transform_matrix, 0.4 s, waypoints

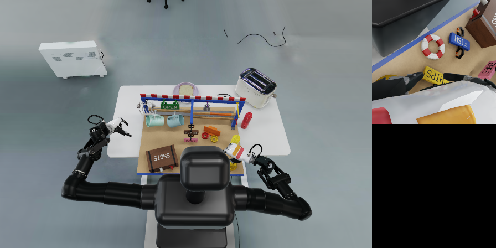R 285 -185 137, -13 61 -78, 54 70 46, 29, tips -44 117 188, -51 175 199, -51 123 149, -71 125 142, -93 128 136. L 382 372 269, 4 -73 -68, 85 38 -37, 88, tips -1 111 174, -4 221 178, 17 140 131, 32 150 122, 53 158 115. Camera -172 33 1299, 51 1 -86, 3 -100 0
right matrix: -0.832 0.539 -0.132 0.285 0.358 0.704 0.613 -0.185 0.424 0.463 -0.779 0.137; gripper: 0.029; thumb: -0.044 0.117 0.188; index: -0.051 0.175 0.199; middle: -0.051 0.123 0.149; ring: -0.071 0.125 0.142; little: -0.093 0.128 0.136
left matrix: -0.529 0.848 0.035 0.382 0.567 0.383 -0.729 0.372 -0.632 -0.366 -0.683 0.269; gripper: 0.088; thumb: -0.001 0.111 0.174; index: -0.004 0.221 0.178; middle: 0.017 0.140 0.131; ring: 0.032 0.150 0.122; little: 0.053 0.158 0.115

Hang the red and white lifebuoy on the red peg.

right matrix: -0.951 0.236 -0.198 0.269 0.170 0.938 0.303 -0.125 0.258 0.255 -0.932 0.110; gripper: 0.027
left matrix: -0.527 0.849 0.035 0.382 0.568 0.383 -0.729 0.372 -0.632 -0.364 -0.684 0.269; gripper: 0.093; thumb: -0.001 0.112 0.174
